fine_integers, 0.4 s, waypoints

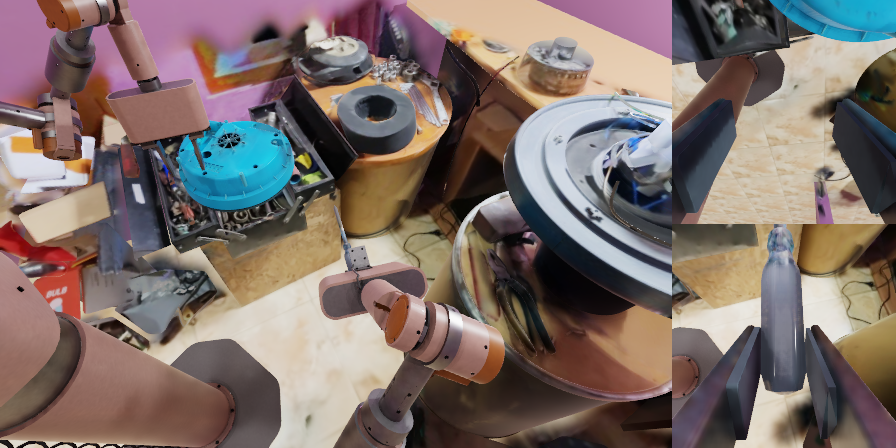R 434 -304 114, 38 43 -82, 76 -65 2, 22. L 401 103 178, -14 -18 -97, 82 -57 -1, 52. Camera 208 -443 653, 45 36 -82, 61 -80 -2
43388,-30421,11414,-25255,-11796,-8139,2217,40095,10333,17757,26806,14010,-3177,5194

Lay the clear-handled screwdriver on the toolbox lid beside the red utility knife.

38507,-16593,12618,-25285,-11795,-8015,0,39822,-2155,18716,27179,12865,-3534,5160
